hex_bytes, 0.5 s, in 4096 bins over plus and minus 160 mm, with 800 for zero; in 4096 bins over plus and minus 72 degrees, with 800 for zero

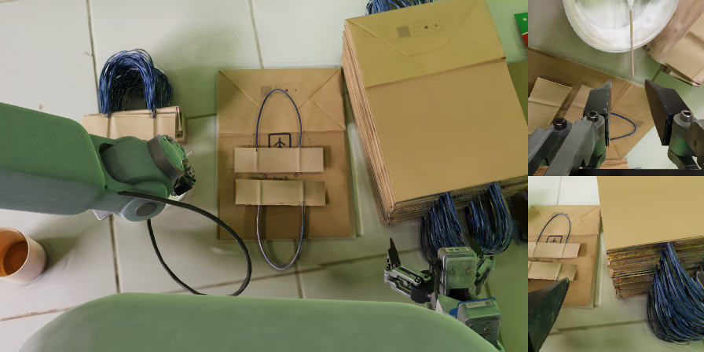R 231 977 186, -6 61 79, 100 -2 10, 101. L -131 1090 332, 10 93 36, -53 -26 81, 28. Camera 1196, 0 96 27, 100 0 0

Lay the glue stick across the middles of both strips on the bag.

8008008008008008000008E08798797B17DC7B4BE9
